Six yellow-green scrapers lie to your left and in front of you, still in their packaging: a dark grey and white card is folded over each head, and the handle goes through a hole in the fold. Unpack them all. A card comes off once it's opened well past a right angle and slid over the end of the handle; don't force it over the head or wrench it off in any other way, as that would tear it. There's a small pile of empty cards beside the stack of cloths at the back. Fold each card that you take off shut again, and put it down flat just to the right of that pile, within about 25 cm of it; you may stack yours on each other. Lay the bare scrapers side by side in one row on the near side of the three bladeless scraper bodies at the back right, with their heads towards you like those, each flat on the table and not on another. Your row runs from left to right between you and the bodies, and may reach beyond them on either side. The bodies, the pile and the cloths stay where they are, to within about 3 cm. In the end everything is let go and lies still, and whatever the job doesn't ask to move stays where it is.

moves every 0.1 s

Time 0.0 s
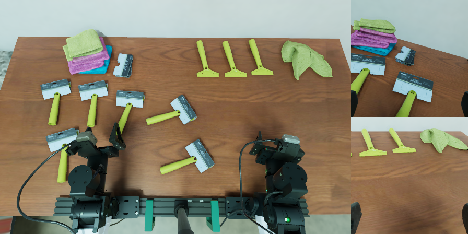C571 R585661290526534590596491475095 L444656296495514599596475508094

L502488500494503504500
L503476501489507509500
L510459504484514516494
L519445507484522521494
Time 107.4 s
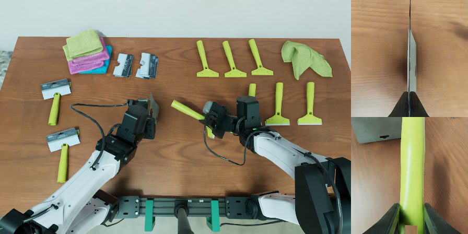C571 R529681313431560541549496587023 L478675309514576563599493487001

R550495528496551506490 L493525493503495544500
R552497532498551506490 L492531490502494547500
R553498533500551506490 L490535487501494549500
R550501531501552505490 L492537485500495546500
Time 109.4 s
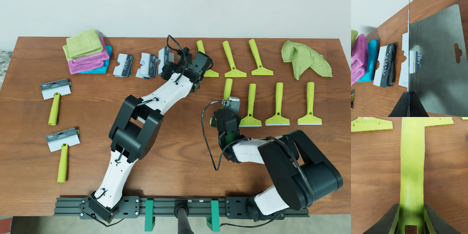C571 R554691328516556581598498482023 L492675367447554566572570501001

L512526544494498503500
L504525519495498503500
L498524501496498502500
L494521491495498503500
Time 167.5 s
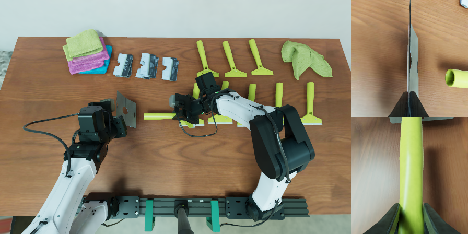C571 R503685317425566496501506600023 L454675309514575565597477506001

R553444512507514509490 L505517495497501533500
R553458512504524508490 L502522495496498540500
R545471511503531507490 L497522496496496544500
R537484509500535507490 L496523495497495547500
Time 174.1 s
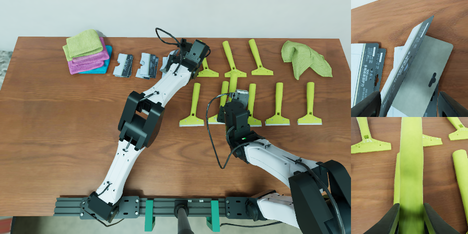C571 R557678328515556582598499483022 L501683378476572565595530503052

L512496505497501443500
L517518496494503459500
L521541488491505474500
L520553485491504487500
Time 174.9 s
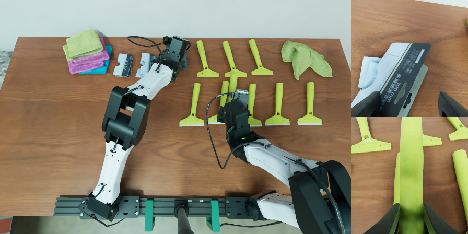C571 R557678328515556582598499483022 L503687382508573568599486503052

L506545484491502502500
L506539485492502501500
L507538485492502501500
L507538485492502501500
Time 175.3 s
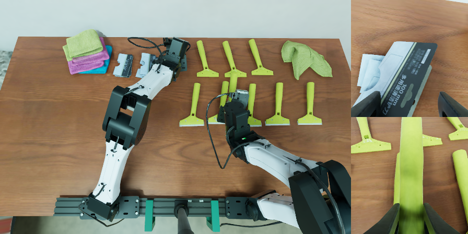C571 R557678328515556582598499483022 L503688382508573568599486503052

L507538485492502501500
L506535486493502501500
L505525489495502500500
L503513494
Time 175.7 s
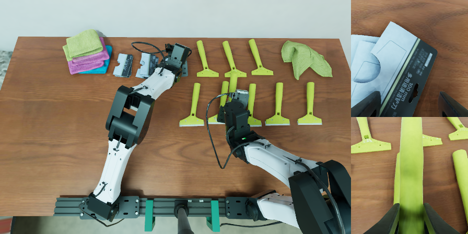C571 R557678328515556582598499483022 L504695379508576564599488503052

L501508496
L501507496
L501507496
L501507496
L501507496
L501506496
L501506496
L501507496
L501507496
L501507496
L501507496
L503483502500501499500
L506460508502501498500
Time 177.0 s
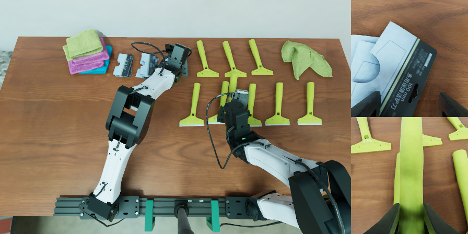C571 R557678328515556582598499483022 L505695379508577563599488503052

L504446508503501498500
L500436509506500498500
L482427494509499500500
L465419477510499502500
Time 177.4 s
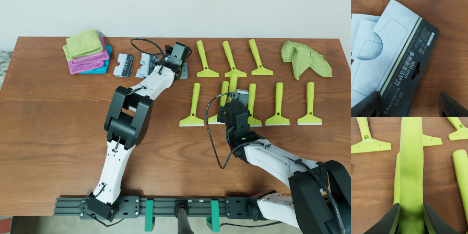C571 R557678328515556582598499483022 L503694371508583555599490502052

L444416458511498503500
L433419452513499503500
R476500501 L423431448511498503500
R452500501 L423443448510499504500
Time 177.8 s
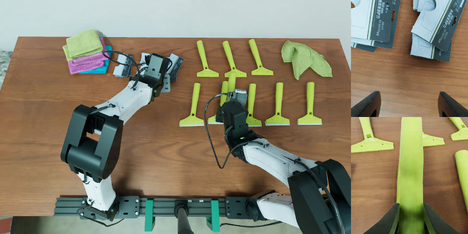C571 R553678328514557581599497485022 L483681349505583555600492503052

R427500502 L428446449510500504505
R421500501502505501490 L432446449511501504505
R423500502504508502490 L433444450511501504500
R428498503505509503490 L433447448510502504500
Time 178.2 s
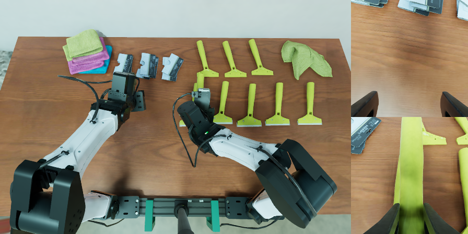C571 R523679329511559580599495491022 L462673327503583556600493505056

R433501503505510503490 L437452450510503505500
R433503503505509503490 L441456452510503506500
R437513502505508503490 L454462464510504507500
R443522501505507503490 L464467474510505508500
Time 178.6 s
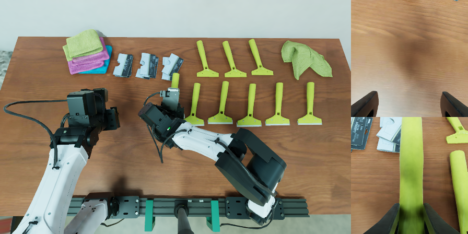C571 R498682330512558581599496488022 L444665310502582557600493506056

R466536500504507502490 L480474489508505508500
R486547499504506501490 L489479498507504507500
R503544499503506500490 L493480504507503506500
R510536498503505499490 L492480504507501506500
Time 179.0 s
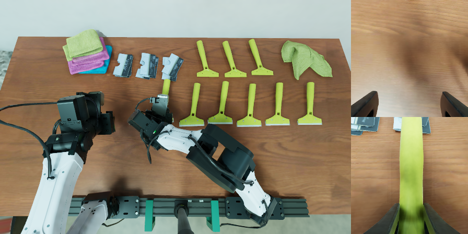C571 R490694331513557581599499485022 L442664307503581558600495502056

R511520497502504499490 L492480504507500505500
R512512496502504497490 L492481504507500505500
R514512495501503496490 L492481504507500505500
R513512495501503496490 L492481504507500505500
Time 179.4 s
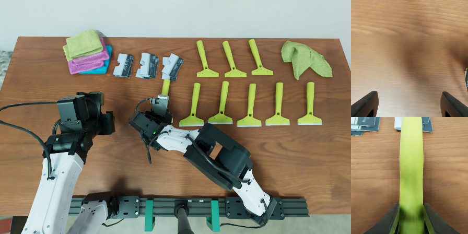C571 R489695331512556582599501485022 L442663307503581559600496501056

R513512494500503496490 L492482503506499504500
R514513494500503496490 L492485503505498504500
R511511495500503497540 L493489504503498503500
R507508496500502498540 L495491504502499502500
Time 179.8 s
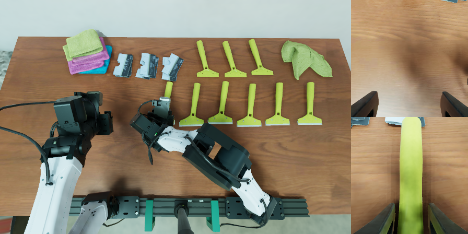C571 R492698330516555582598498482046 L441661307501579561600499501056

R503503498500501499534 L497492504
R501501498500500500506 L499493503
R500502499 L500497501
R499501499
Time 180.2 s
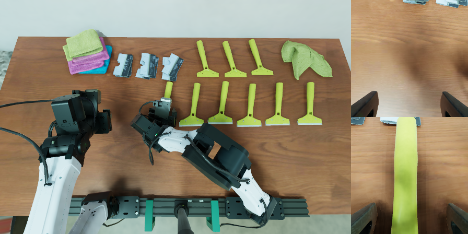C571 R493698330517554582598497481065 L440659308500578562600500501056

R498500499
R498500499
R491480507501499502500
R483461514502499504500
R482443515502499504500
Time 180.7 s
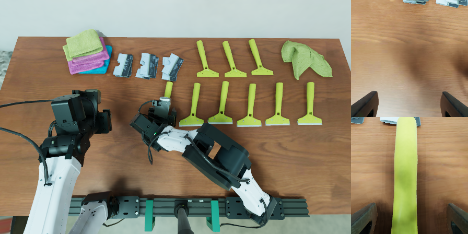C571 R493697330519555581598494481065 L440659308500578562600500501056

R482428515504499507500
R498429500503499506500
R510434488502498506500
R531451464498494503495
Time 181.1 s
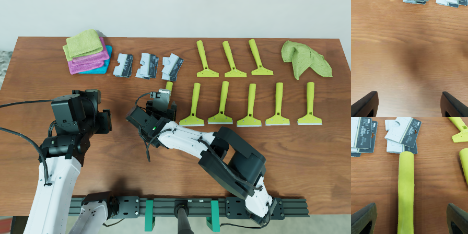C571 R495680329517555582598496482065 L440659308500578562600500501056

R548471442493490499495
R547486439486482496495
R539490447482475494500
R531492454480469494500
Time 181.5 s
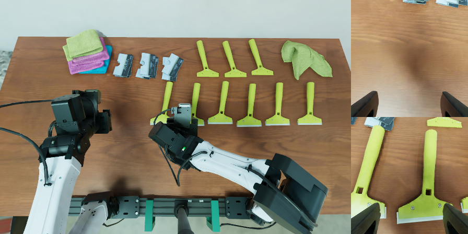C571 R512676310508565576599490498059 L440659308500578562600500501056

R528493456480466494500
R527494459482463495500
R525495460483461496500
R522496459485457498500
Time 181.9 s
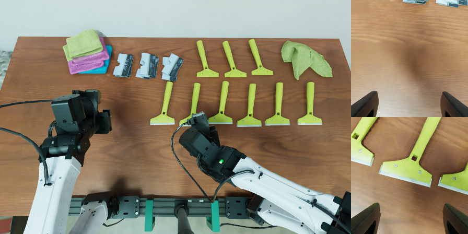C571 R525674297491578562595487530059 L440659308500578562600500501056

R519496459487455499500
R516496459490452502495
R513496459492449504495
R509495460495448507500
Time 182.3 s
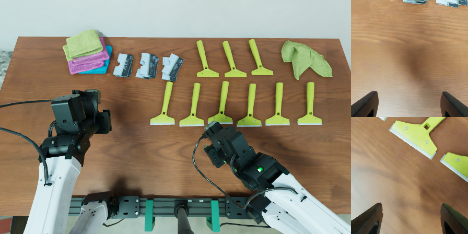C571 R536674286472585545578493562055 L440659308500578562600500501056

R504494462498446510500
R497492468501449513500
R492490473504453515500
R486488482506464514495
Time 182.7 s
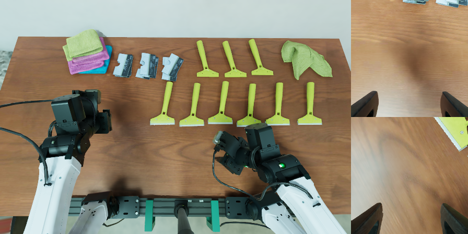C571 R541674278452584525549502587053 L440659308500578562600500501056

R484487490508475512495
R486488494506484510500
R490490496504490507500
R493491497503494506500
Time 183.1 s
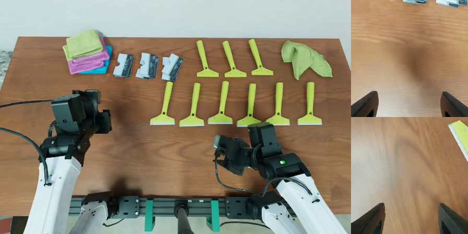C571 R539674277445581520536501593050 L440659308500578562600500501056

R494492498502495506500
R494492498502496505500
R495493498501497504500
R497494499501498503500
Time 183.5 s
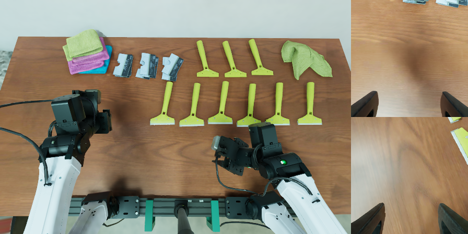C571 R538673276442579519533502594050 L440659308500578562600500501056

R498495500
R499497500
R500498501
R501498501
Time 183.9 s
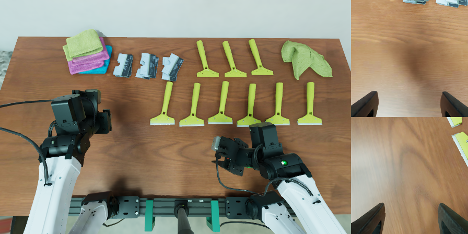C571 R537672276440578519532502595050 L440659308500578562600500501056

hold
R500499502
R500498502
R500498502
R500498502
R500498502
R500498502
R500499502
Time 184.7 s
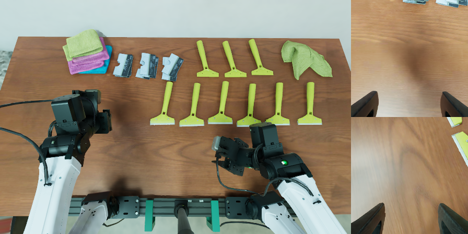C571 R537672276440578519532502595050 L440659308500578562600500501056

hold
hold
hold
hold
